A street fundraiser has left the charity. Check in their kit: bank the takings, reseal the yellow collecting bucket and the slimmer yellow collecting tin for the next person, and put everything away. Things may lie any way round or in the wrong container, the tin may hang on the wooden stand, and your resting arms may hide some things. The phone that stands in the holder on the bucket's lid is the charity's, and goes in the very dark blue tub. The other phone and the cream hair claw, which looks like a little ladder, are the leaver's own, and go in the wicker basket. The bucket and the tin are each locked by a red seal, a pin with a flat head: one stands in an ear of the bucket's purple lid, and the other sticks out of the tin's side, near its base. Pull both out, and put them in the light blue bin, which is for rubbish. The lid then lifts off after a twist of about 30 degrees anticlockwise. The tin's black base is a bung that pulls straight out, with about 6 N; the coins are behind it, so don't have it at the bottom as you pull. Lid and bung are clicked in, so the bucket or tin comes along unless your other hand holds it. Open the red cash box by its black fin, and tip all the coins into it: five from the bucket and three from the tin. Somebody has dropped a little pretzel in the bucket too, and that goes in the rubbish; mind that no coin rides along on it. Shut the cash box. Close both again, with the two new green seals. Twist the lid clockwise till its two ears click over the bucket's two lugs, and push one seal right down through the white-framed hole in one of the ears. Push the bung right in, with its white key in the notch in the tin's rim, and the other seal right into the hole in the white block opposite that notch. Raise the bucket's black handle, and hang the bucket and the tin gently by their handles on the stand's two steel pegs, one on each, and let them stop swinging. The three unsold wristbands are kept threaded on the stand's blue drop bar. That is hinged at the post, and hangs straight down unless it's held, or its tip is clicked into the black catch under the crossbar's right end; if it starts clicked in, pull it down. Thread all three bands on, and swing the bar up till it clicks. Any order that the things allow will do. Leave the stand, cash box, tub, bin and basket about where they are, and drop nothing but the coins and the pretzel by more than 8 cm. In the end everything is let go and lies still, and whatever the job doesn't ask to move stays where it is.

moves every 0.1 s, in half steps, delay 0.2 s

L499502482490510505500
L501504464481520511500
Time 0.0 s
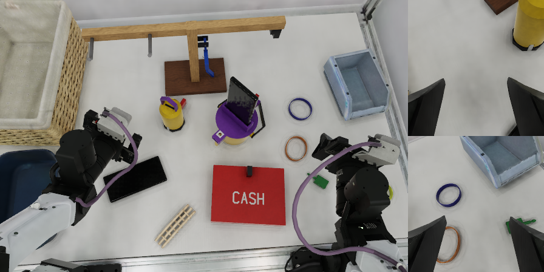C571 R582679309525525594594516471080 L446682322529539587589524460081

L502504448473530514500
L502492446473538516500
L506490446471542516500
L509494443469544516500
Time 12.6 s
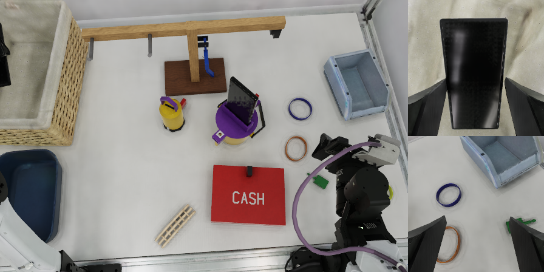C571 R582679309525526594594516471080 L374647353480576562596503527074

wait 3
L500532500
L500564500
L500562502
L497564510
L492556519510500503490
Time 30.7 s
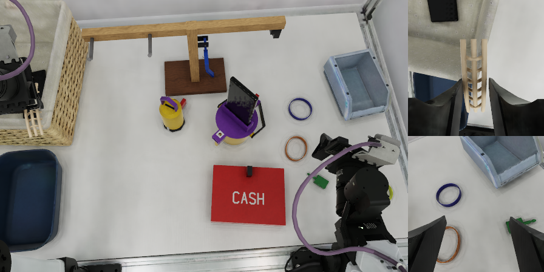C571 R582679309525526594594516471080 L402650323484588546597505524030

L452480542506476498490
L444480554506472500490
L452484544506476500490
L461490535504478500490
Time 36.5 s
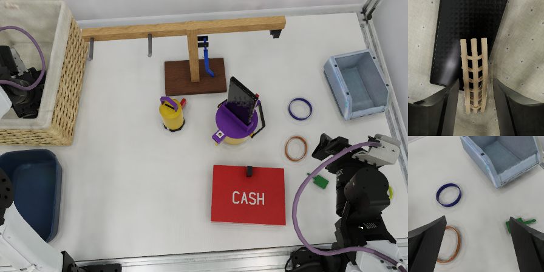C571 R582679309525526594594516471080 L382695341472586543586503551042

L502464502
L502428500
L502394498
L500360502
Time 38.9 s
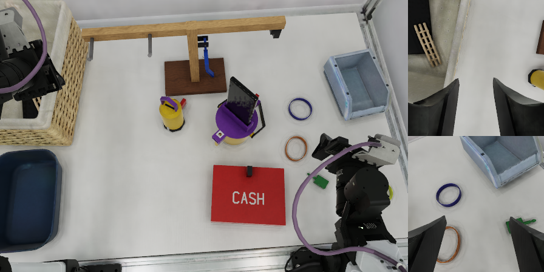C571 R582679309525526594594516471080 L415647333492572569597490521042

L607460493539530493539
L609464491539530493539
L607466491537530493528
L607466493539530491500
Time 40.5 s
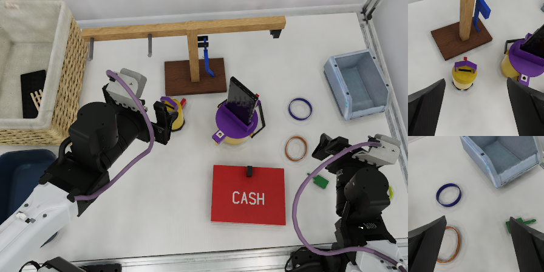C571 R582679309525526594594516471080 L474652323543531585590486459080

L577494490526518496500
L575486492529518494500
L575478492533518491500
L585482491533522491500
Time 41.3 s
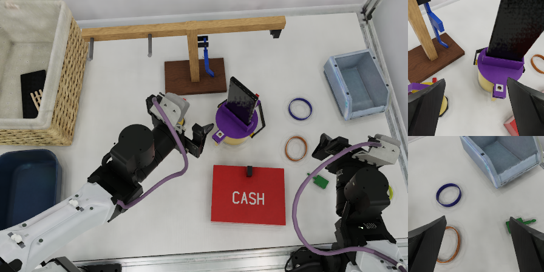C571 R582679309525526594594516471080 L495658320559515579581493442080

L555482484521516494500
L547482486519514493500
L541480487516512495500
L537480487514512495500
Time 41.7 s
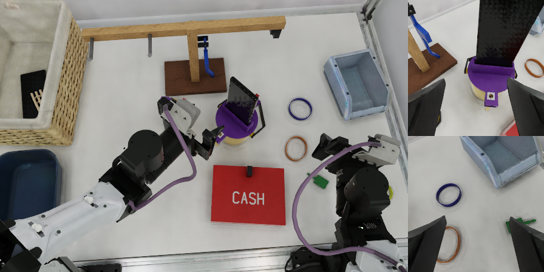C571 R582679309525526594594516471080 L501657320563508577578496437080

L535482487512512495500
L537484487512512495500
L537484487510512495500
L533482487510512497500
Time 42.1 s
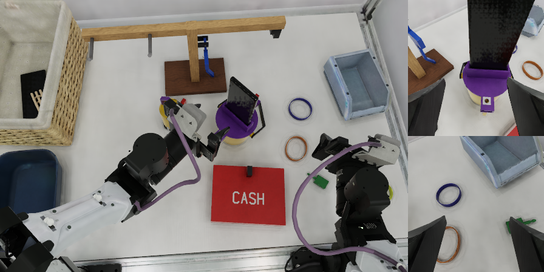C571 R582679309525526594594516471080 L504658319565505576576498435080

L527478488508510497500
L523476490508508495500
L521476490508508495500
L521476490506508495500
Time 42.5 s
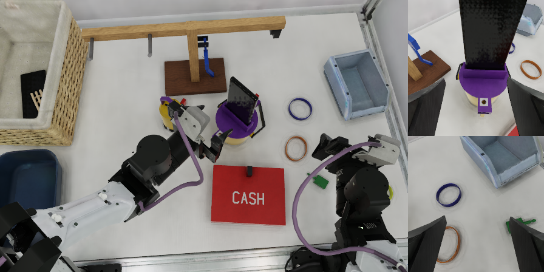C571 R582679309525526594594516471080 L505659319566504575575499434080

L521480490506508496500
L519484491504506496500
L514484495504504498500
L508486501
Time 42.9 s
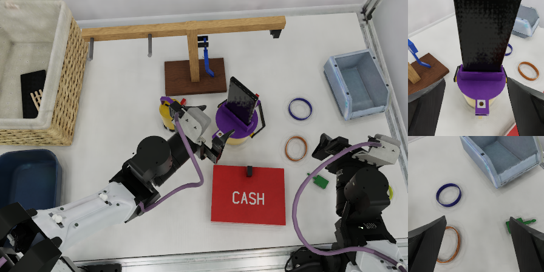C571 R582679309525526594594516471080 L507657318568502573573499432080

L504490504
L502492504
L500494504
hold
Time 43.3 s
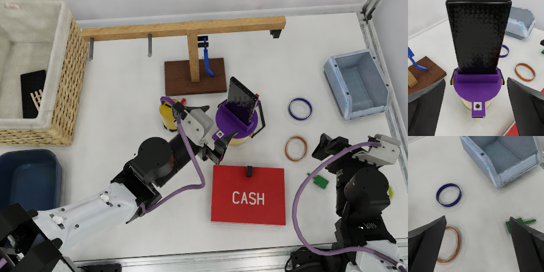C571 R582679309525526594594516471080 L508656317569501572572500431080

hold
hold
hold
hold
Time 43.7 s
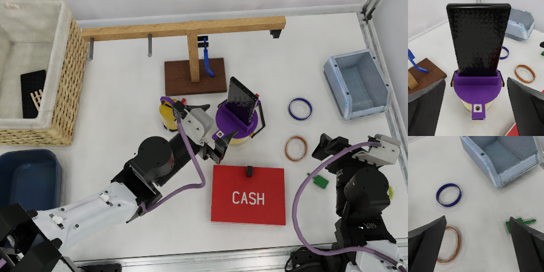C571 R582679309525526594594516471080 L508655317569500572572500431080

L517502515500500500500
L532502527502500500500
L543504534
L540508529502502502500
L525508514
L519504514
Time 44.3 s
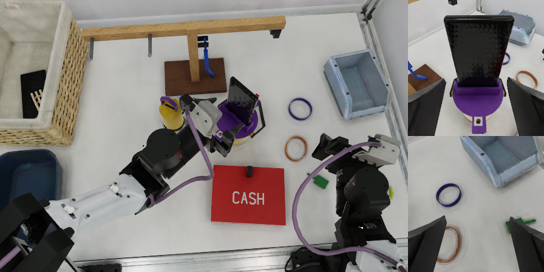C571 R582679309525526594594516471080 L513655322569499572572500431080

L517506509
L519506514
L517510509
L515512509
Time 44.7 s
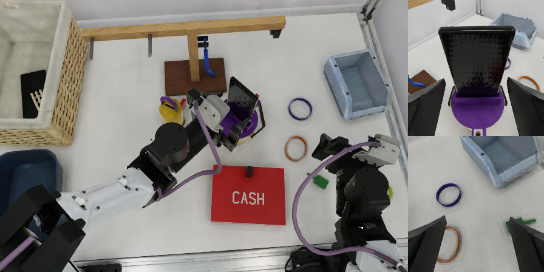C571 R582679309525526594594516471080 L516654325569497572572501431080

L515514507
L514514505
L512516503
L510514503
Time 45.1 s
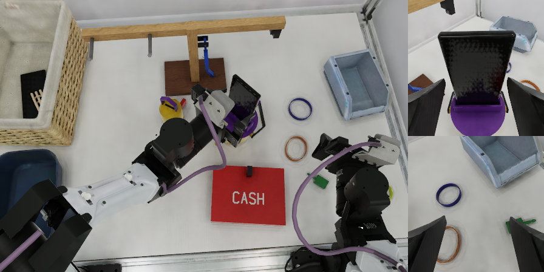C571 R582679309525526594594516471080 L518654327569497572572501431080

L508514501
L504514500
L502516496
L502516496
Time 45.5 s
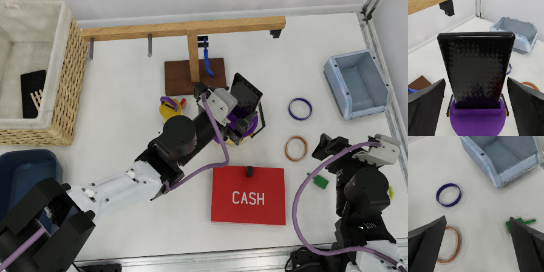C571 R582679309525526594594516471080 L519654328570497572572501430080

L502516496
L502514496
L502514496
L502512498
L500508500
L498504502
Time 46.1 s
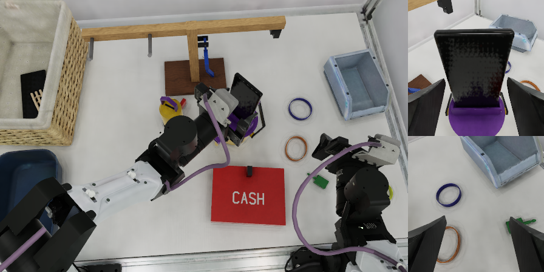C571 R582679309525526594594516471080 L520655327570498572572501430080

hold
hold
hold
L498498502500498498460
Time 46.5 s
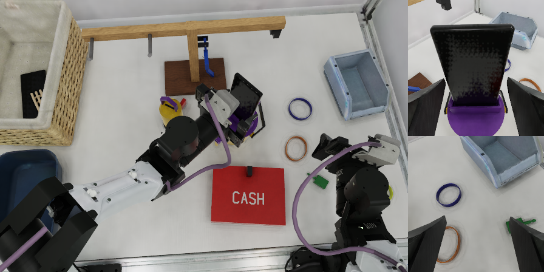C571 R582679309525526594594516471080 L520656327570499571571501430080

L498498502500498498460
L498498500500498498460
L498498500500498498460
L500498500500500498460
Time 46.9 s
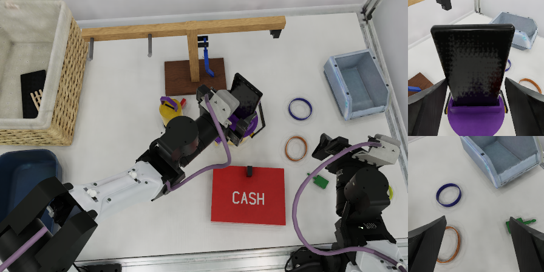C571 R582679309525526594594516471080 L520656327570499572572501430074

L500484500
L500470500
L498458500
L498446500
L496424500
L494404500
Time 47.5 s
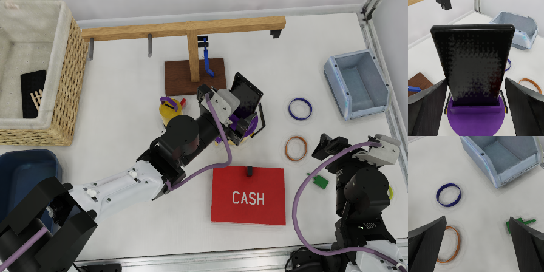C571 R582679309525526594594516471080 L520656327570500572572501430074

L480384494502498496490
L465364489502496494490
L441376479498492494490
L424390476496490494490
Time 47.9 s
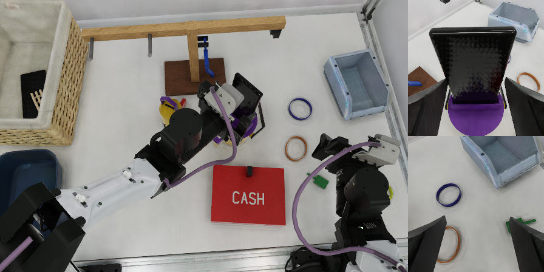C571 R582679309525526594594516471080 L519655327570510571571501430074

L408428477492486497490
L421464484490488499490
L419502479484488505490
L418518475479490506490
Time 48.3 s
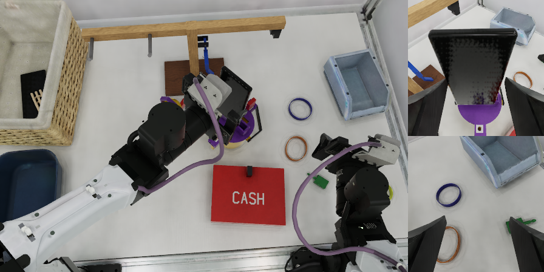C571 R582679309525526594594516471080 L511642323568511573573500432074

L406516468477488506490
L422494476484490501490
L426484472486492499490
L428490470486494499490
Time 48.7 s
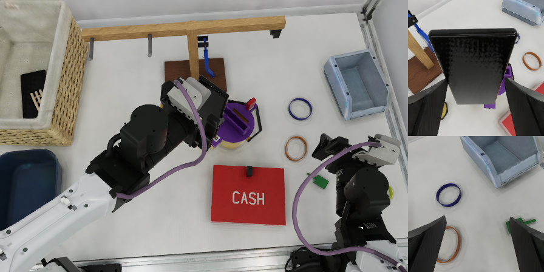C571 R582679309525526594594516471080 L499648320561526575578498437074

L415504463480492502490
L430502468484494501490
L432504466484494503490
L431508464482496503490
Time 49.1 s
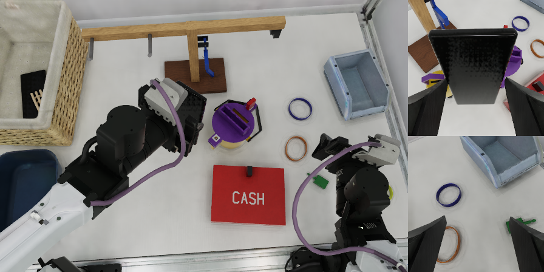C571 R582679309525526594594516471080 L488649317556534576581496442074

L417516459477494506490
L432510466484494503490
L435510463484496505490
L435516461482498505490
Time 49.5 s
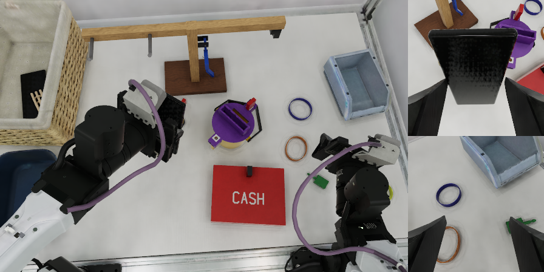C571 R582679309525526594594516471080 L476652313550544575584494447074

L419522457477496508490
L435514465484496505490
L437516461483498507490
L437518459481500507490
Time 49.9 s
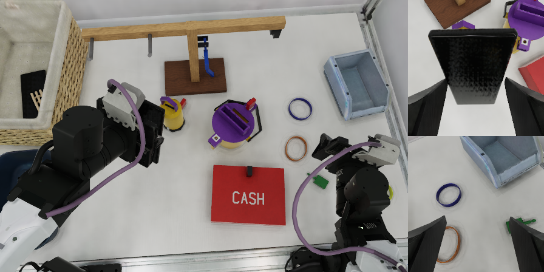C571 R582679309525526594594516471080 L465654309544553572588493452074

L421522456479498508490
L437514463483500507490
L441512461483502507490
L443512459483502507490
